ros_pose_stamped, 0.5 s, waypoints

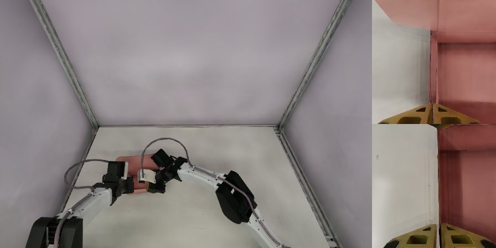R 324 203 40, -8 65 -75, 100 10 -2, 1. L 336 305 61, 54 6 -84, 10 -99 -1, 0. Camera -73 42 861, 70 -2 -71, -1 -100 1
right_pose: {position: {x: 0.3245, y: 0.2032, z: 0.0397}, orientation: {x: -0.632, y: -0.691, z: -0.230, w: 0.265}}
right_gripper: {position: 0.0015}
left_pose: {position: {x: 0.3363, y: 0.3054, z: 0.0615}, orientation: {x: -0.957, y: -0.048, z: -0.285, w: 0.018}}
left_gripper: {position: 0.0000}

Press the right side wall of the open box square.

right_pose: {position: {x: 0.3248, y: 0.2034, z: 0.0397}, orientation: {x: -0.632, y: -0.692, z: -0.228, w: 0.264}}
right_gripper: {position: 0.0000}
left_pose: {position: {x: 0.3495, y: 0.3040, z: 0.0828}, orientation: {x: -0.947, y: -0.051, z: -0.318, w: 0.013}}
